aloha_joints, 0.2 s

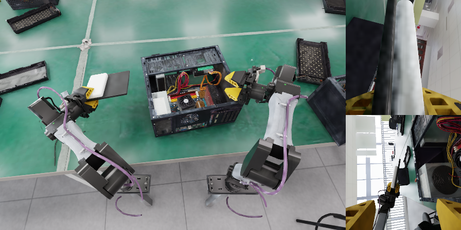R joints -24 77 71 -58 -78 23, 302 -187 306, 48 85 -19, -4 -20 -98, 61. L joints 51 68 51 -22 76 -65, 288 335 274, 88 -45 -15, 23 13 96, 31. Camera -164 1 876, 50 3 -86, 1 -100 -3
[0.896, 1.185, 0.894, -0.384, 1.323, -1.136, 0.33, -0.420, 1.341, 1.235, -1.006, -1.353, 0.410, 0.65]

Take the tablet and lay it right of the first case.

[0.862, 1.162, 0.938, -0.272, 1.390, -1.156, 0.00, -0.404, 1.294, 1.168, -0.830, -1.421, 0.570, 0.65]
